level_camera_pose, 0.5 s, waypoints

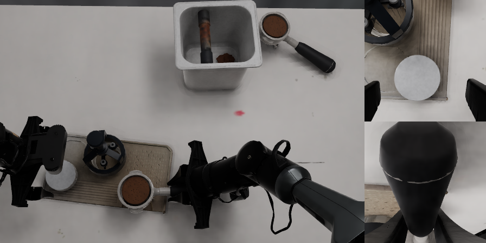R -13 851 166, -63 77 -6, 6 -2 -100, 25. L -256 814 200, 28 96 -4, -5 -2 -100, 86. Camera 899, 0 94 35, 100 0 0
R497713292437577494506498400025 L436703300528596496495498400086

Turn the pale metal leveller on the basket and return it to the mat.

R497713292437578494506498400000 L435701301526596499495500400086
